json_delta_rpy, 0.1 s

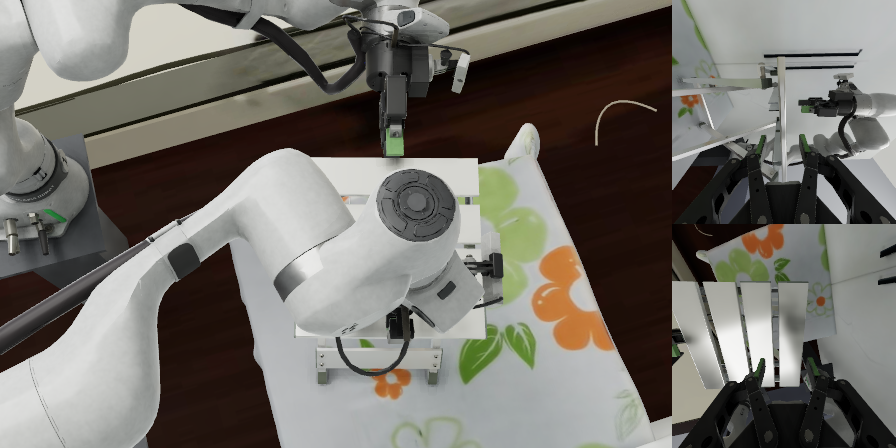R 503 -168 445, 1 -2 -100, -25 -97 2, 71. L 569 34 378, -28 -96 -1, 0 -1 100, 56. Camera 375 -351 1439, 8 28 -96, 96 -27 0

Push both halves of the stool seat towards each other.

{"right": {"position": {"x": -0.2, "y": -1.1, "z": 4.4}, "grip": 1.00}, "left": {"position": {"x": 2.6, "y": 8.9, "z": -0.1}, "rotation": {"roll": 0.1, "pitch": -0.1, "yaw": 0.3}, "grip": 1.00}}
